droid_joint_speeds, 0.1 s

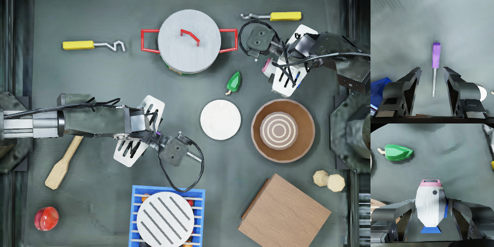R joints -35 -7 44 2 48 -10, 150 -236 51, 4 7 -100, 90 -43 1, 51. L joints 3 10 21 -9 50 36, -1 81 58, -11 -14 -98, 88 -48 -3, 39. Camera -2 -3 844, 3 -1 -100, 0 -100 1

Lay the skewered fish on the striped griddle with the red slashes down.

[0.00, 0.00, 0.00, 0.00, 0.00, 0.00, 0.85, 0.00, 0.05, 0.04, 0.00, -0.09, 0.04, 0.38]
